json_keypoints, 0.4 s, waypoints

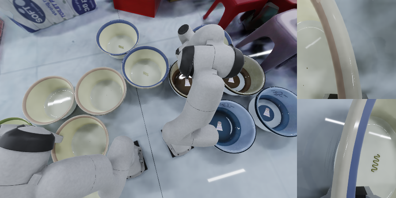R 553 -576 108, -3 -52 -85, -4 -85 52, 8. L 277 551 106, -23 -31 -92, 54 75 -38, 12. Camera 75 -2 926, 26 -10 -96, -38 -93 0
{"right": {"points": [556.2, -512.9, 209.9, 553.4, -563.9, 100.4, 552.4, -587.5, 114.9]}, "left": {"points": [304.5, 587.9, 216.8, 285.9, 562.4, 99.9, 268.7, 538.6, 112.2]}}

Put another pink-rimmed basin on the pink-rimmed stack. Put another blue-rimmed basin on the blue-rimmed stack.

{"right": {"points": [557.4, -511.8, 260.1, 554.5, -566.1, 152.7, 553.7, -583.2, 163.2]}, "left": {"points": [310.8, 593.8, 263.8, 283.8, 557.0, 152.3, 273.4, 542.6, 161.4]}}
